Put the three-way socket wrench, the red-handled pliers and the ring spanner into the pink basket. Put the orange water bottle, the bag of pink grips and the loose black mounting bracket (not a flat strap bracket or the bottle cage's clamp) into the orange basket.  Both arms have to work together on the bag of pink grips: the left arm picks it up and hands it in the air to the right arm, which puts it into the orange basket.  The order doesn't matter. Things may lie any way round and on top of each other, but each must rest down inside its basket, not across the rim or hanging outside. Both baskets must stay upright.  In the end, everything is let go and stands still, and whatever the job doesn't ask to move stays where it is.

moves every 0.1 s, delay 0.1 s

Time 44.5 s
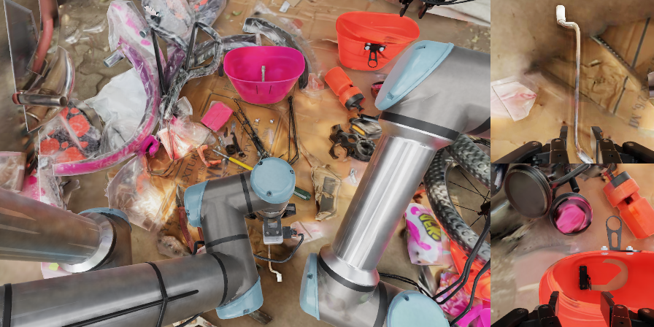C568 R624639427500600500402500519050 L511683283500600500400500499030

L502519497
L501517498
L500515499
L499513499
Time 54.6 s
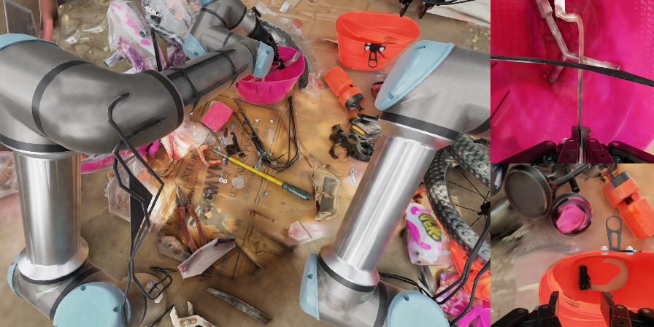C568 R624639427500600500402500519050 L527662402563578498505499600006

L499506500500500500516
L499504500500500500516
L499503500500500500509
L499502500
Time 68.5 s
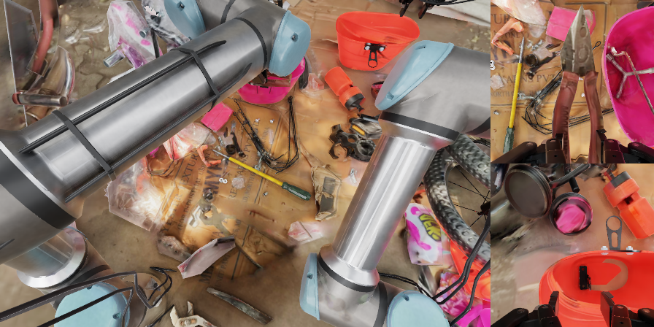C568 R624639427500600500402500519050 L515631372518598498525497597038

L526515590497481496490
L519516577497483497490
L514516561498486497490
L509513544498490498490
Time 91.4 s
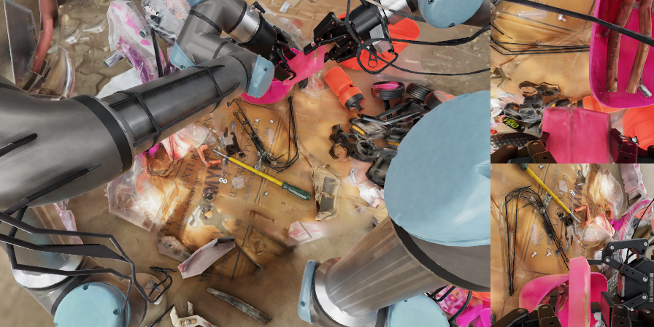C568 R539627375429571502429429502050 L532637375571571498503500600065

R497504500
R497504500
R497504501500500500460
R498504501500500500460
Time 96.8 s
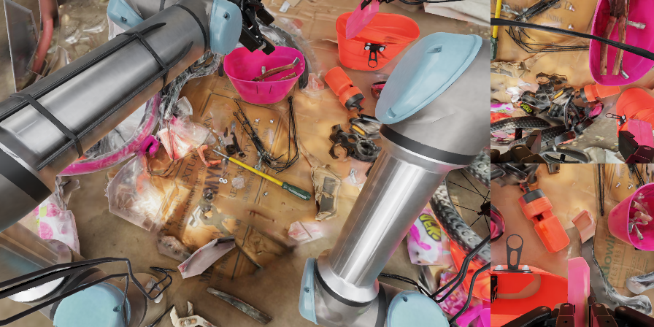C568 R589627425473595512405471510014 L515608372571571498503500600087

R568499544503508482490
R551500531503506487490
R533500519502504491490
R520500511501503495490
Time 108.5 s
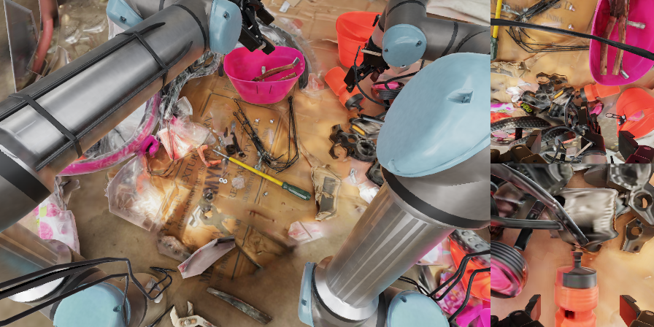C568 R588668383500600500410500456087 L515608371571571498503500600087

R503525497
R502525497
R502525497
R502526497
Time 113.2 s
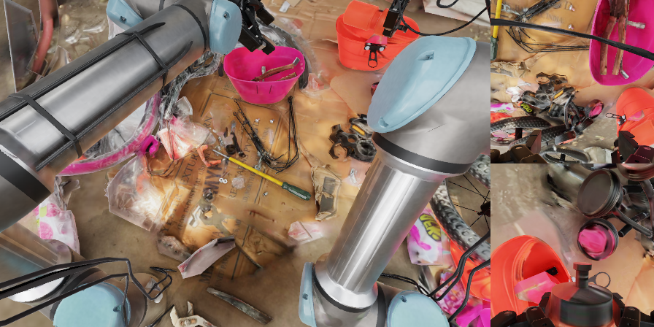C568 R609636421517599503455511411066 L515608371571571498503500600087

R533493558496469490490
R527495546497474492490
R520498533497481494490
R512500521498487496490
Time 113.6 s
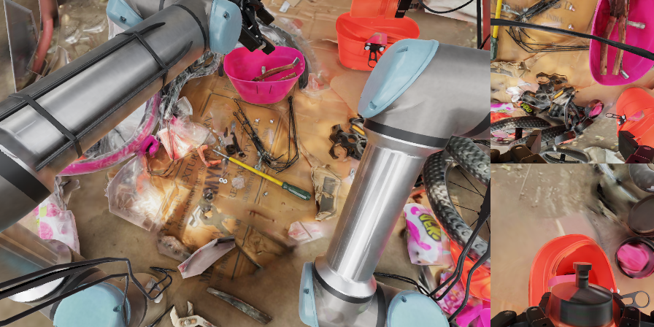C568 R616635433523597506477511403066 L515608371571571498503500600087

R507501511499493498490
R504501505499496499490
R502501502
hold
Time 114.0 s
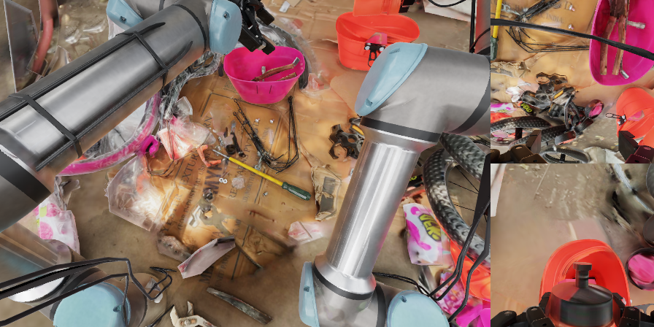C568 R618635435524597506482511402066 L515608371571571498503500600087

hold
hold
hold
hold
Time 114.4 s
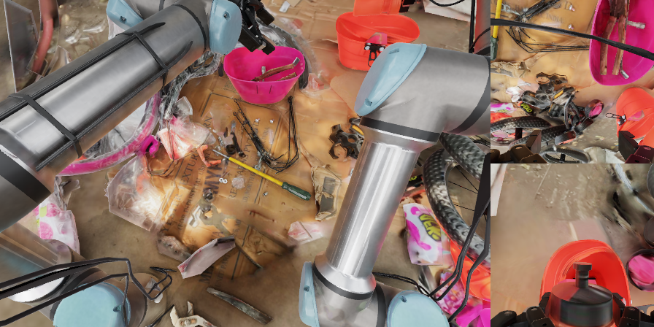C568 R618635435524597506482510402066 L515608371571571498503500600087

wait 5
R501506500498500494490
R501512500495501489490
R500513500495501488490
R499517500493501485490
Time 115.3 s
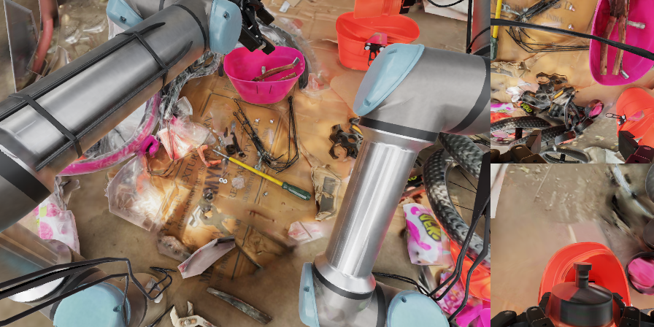C568 R618637435530595503482508402066 L515608371571571498503500600087

R499518500493501483490
R499516500493501485490
R499518500493500484490
R499519500493500484490
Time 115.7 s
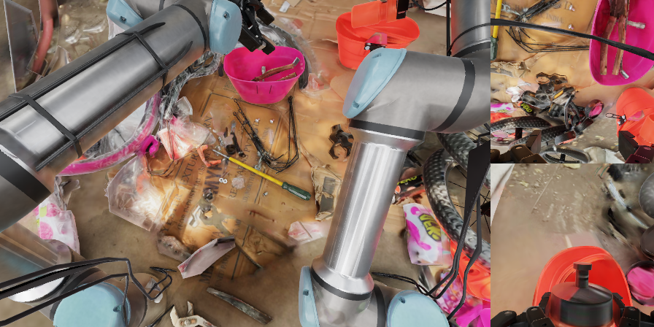C568 R619641435542590497482505402066 L515608371571571498503500600087

R500520500493500484490
R499522500494500486490
R499523500495501489490
R499523500496501491490
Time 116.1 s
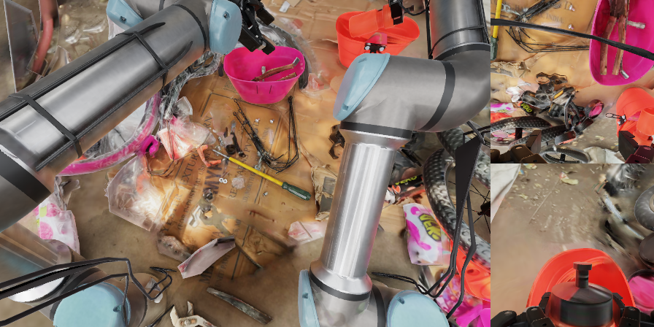C568 R619646434552585492482502402066 L515608371571571498503500600087

R499524500497500493490
R499525500497500493490
R499523500498500494490
R498521500498500496490
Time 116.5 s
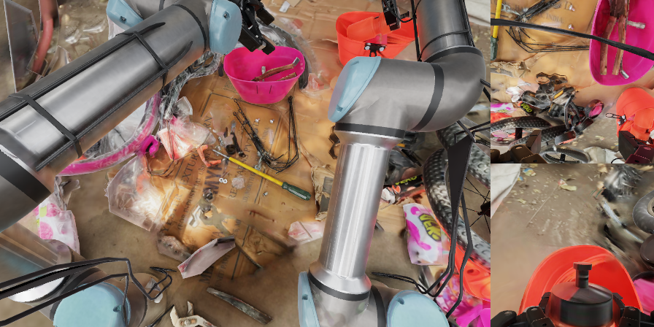C568 R619651434557581490482500402066 L515608371571571498503500600087

R498519500499500497490
R498516500
R498514500
R498510500500500500514
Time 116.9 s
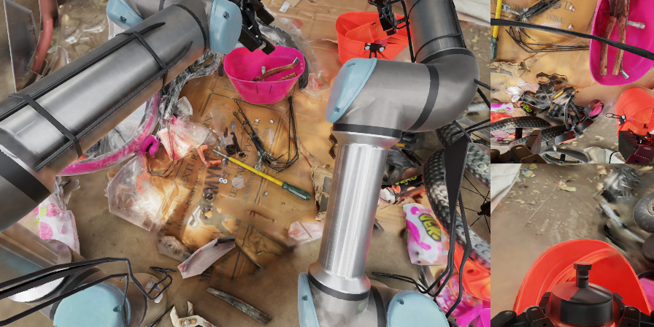C568 R619656434559580489482500402066 L515608371571571498503500600087

R498507500500500500511
R498505501500500500511
R498503501500500500511
R491490502500500500511
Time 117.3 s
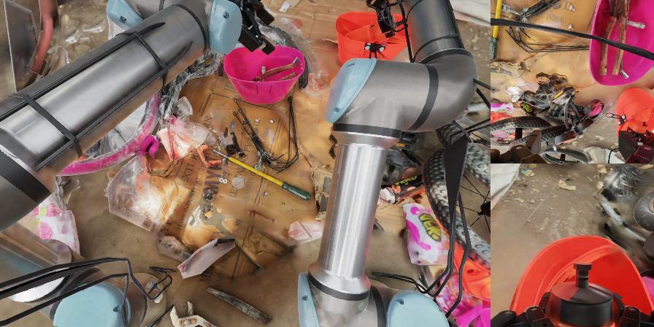C568 R619657434559580489482500402079 L515608371571571498503500600087

R484477503
R489456496
R496439489
R507432479
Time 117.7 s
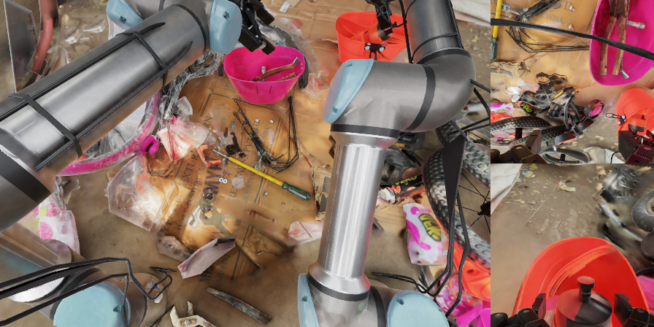C568 R617651434559580488482499402077 L515608371571571498503500600087

R516427473
R516444477
R512463482
R507478489
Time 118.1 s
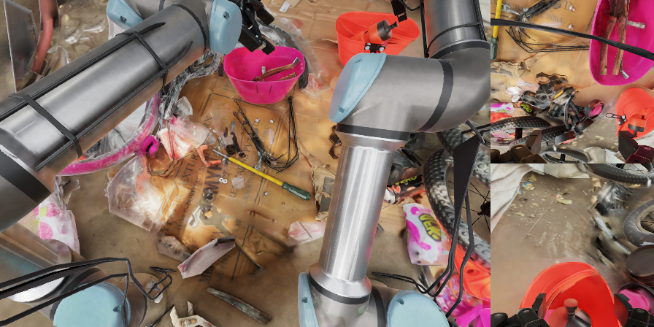C568 R620636429559580489482500402077 L515608371571571498503500600087

R503488494
R501493497
R500496498
R500497499
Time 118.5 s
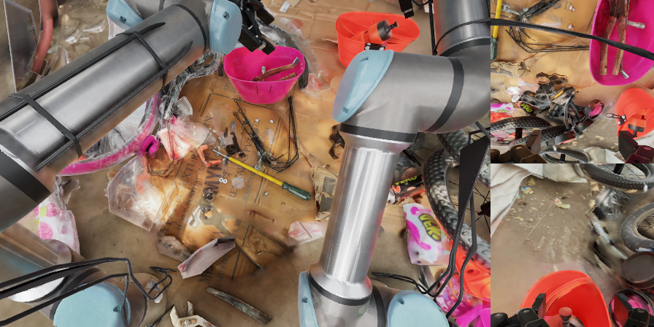C568 R621633427559580489482500402077 L515608371571571498503500600087

hold
hold
hold
hold
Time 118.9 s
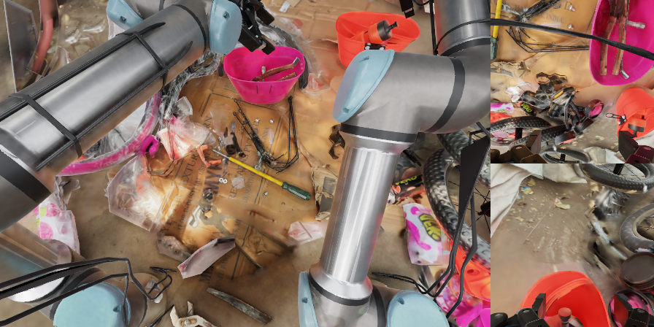C568 R621633427559580489482500402077 L515608371571571498503500600087

hold
hold
hold
hold
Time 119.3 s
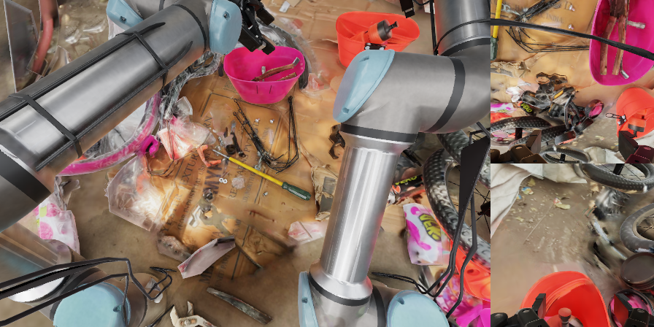C568 R621633427559580489482500402077 L515608371571571498503500600087

hold
hold
hold
hold
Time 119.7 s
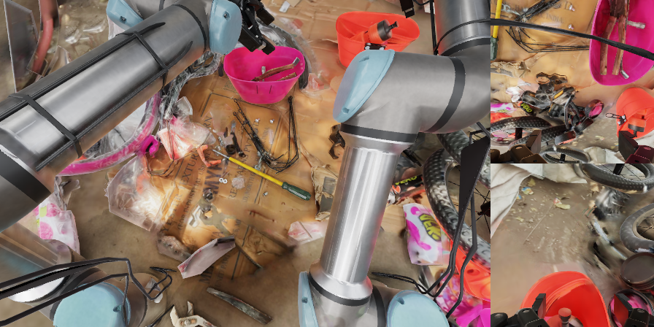C568 R621633427559580489482500402077 L515608371571571498503500600087

done
